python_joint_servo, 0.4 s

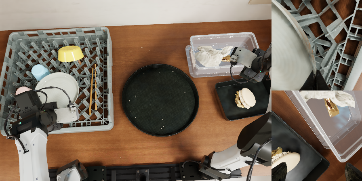R joints -28 101 91 -57 -4 -86, 373 -436 189, 39 -13 -91, 77 -49 40, 67. L joints 23 63 45 -47 5 103, 239 330 128, 41 6 -91, -90 -12 -41, 3. Camera 24 18 881, 37 0 -93, -5 -100 -1
right.servo_j([-0.496, 1.755, 1.580, -0.990, -0.066, -1.504])
right.gripper.move(0.067)
left.servo_j([0.394, 1.107, 0.780, -0.829, 0.090, 1.806])
left.gripper.move(0.003)

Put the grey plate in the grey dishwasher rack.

right.gripper.move(0.068)
left.servo_j([0.396, 1.117, 0.778, -0.831, 0.095, 1.807])
left.gripper.move(0.000)
